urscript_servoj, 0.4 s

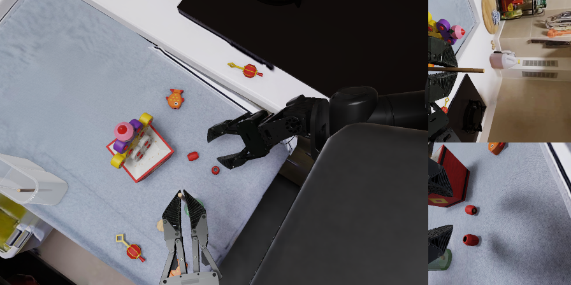R joints 32 -36 22 -131 -157 -32 -25, 274 -120 78, 50 44 -75, -85 43 -31, 42. L joints 56 30 -9 -152 2 6 -18, 244 14 330, 65 -74 -17, -76 -66 0, 5. Camera 176 27 926, 12 -19 -97, -84 -55 0
servoj([0.5560, -0.6254, 0.3771, -2.2808, -2.7335, -0.5666, -0.4369]) # right
rq_move(142) # right
servoj([0.9787, 0.5299, -0.1650, -2.6509, 0.0362, 0.1084, -0.3174]) # left
rq_move(242) # left

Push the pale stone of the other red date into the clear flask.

servoj([0.3589, -0.4561, 0.3314, -2.1914, -2.8207, -0.8347, -0.6932]) # right
rq_move(143) # right
rq_move(255) # left
